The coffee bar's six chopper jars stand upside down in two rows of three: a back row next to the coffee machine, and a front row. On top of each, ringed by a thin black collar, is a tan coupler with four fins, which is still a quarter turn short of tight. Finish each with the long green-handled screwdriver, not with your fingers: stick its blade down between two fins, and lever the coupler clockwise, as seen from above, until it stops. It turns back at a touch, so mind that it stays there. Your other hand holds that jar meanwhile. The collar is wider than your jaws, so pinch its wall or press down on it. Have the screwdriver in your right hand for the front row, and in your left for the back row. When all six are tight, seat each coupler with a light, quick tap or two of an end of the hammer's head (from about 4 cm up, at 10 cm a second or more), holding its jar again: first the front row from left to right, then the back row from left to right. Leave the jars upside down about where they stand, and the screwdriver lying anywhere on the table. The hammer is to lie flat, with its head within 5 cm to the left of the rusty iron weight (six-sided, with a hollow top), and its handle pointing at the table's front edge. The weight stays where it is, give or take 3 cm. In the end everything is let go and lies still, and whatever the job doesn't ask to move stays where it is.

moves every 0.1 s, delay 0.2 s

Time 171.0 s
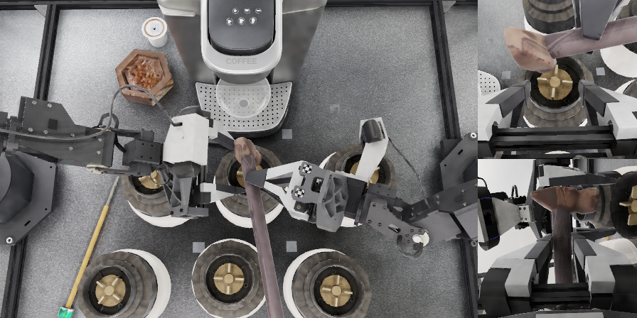C574 R498646285407520533519598495019 L498663292582558500499502400054

R509553501502501498490 L496511500
R512513501503501498490 L497508500
R514471499 L497508500
R511462500499501497490 L497508500
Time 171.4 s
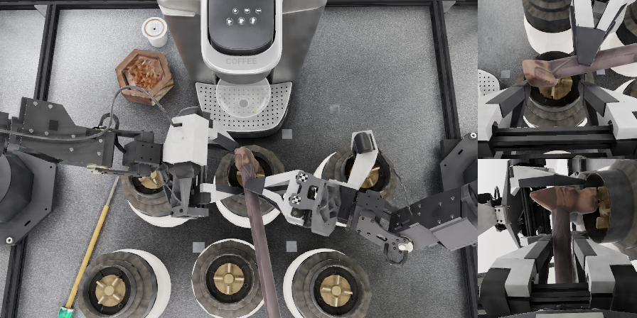C574 R499656284407517533517598497019 L498663292582558500500501400054

R505459500 L497508500
R517470499497500502490 L497493500
R532475499498500504490 L497479500
R544486498498500504490 L510471500
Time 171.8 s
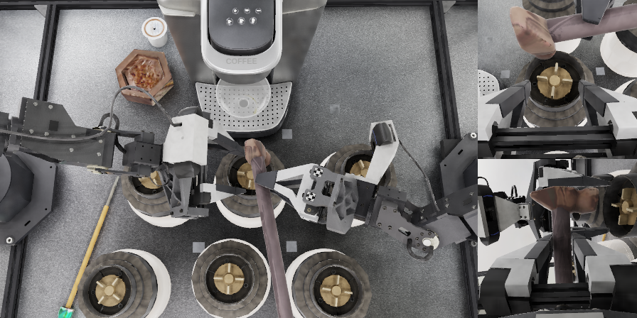C574 R503645285408520534520598497019 L498663292582558500500501400054

R549496498499500504490 L526464500
R550503500500500503490 L544471500500500497500
R550506500500500503490 L555483500
R547509500500501503490 L561489500
